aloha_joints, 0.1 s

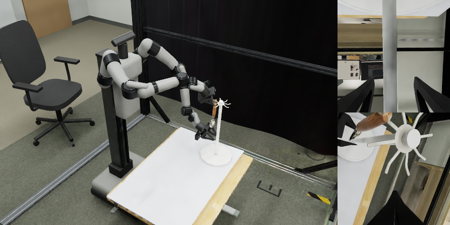R joints -68 20 -55 -92 -12 29 -58, 573 77 448, 42 37 -83, 77 33 54, 0. L joints -48 26 -96 -63 -93 35 -34, 563 162 144, 91 5 -41, -5 100 1, 49. Camera 1169 -1289 1393, -45 69 -56, 83 55 0
[-0.831, 0.453, -1.681, -1.094, -1.627, 0.603, -0.592, 0.55, -1.187, 0.354, -0.958, -1.613, -0.216, 0.502, -1.013, 0.00]

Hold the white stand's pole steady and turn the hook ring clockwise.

[-0.823, 0.439, -1.661, -1.070, -1.618, 0.585, -0.571, 0.55, -1.188, 0.347, -0.956, -1.611, -0.217, 0.510, -1.013, 0.00]
